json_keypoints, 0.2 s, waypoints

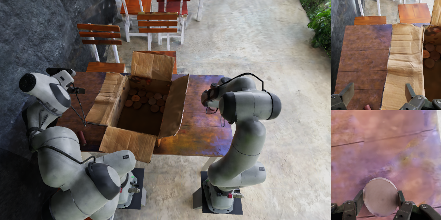R 540 -297 25, 11 -1 -99, -14 -99 -1, 59. L 379 526 389, 49 -1 -87, -2 -100 0, 87. Camera -188 20 1242, 49 2 -87, 5 -100 0
{"right": {"points": [527.4, -295.7, 144.0, 545.8, -257.6, 25.0, 534.4, -335.9, 24.5]}, "left": {"points": [319.9, 527.2, 493.6, 377.9, 472.5, 389.2, 380.3, 579.1, 389.2]}}

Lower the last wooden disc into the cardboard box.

{"right": {"points": [517.8, -285.7, 224.1, 534.2, -257.7, 104.8, 525.2, -316.7, 104.6]}, "left": {"points": [320.3, 527.1, 494.4, 378.5, 472.5, 389.8, 380.5, 580.1, 390.2]}}
